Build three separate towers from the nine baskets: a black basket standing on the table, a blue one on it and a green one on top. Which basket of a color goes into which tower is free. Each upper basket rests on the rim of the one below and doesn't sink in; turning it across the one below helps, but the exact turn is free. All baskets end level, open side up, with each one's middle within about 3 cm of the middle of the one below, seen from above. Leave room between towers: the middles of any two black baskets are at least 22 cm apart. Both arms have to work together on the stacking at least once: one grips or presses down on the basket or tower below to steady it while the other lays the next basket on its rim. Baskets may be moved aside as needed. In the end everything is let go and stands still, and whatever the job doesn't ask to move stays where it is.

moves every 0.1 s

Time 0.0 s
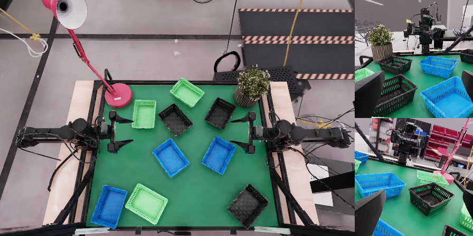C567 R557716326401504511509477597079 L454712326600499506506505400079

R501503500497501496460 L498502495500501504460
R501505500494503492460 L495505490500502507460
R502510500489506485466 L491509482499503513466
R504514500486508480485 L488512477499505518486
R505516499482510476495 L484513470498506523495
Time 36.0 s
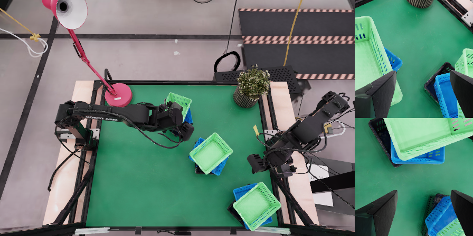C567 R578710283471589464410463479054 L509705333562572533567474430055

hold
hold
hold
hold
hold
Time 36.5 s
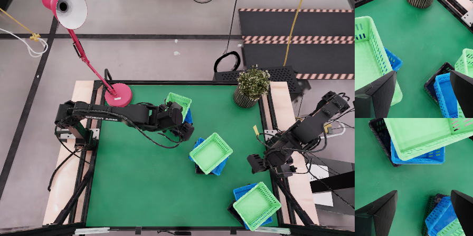C567 R578710283471589464410463479054 L509705333562572533567474430055

hold
hold
hold
hold
hold
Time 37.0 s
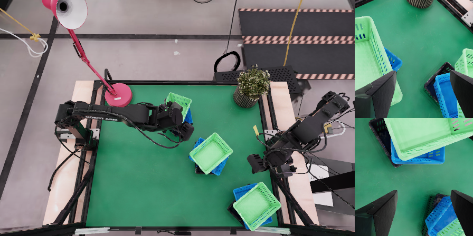C567 R578710283471589464410463479054 L509705333562572533567474430055

done
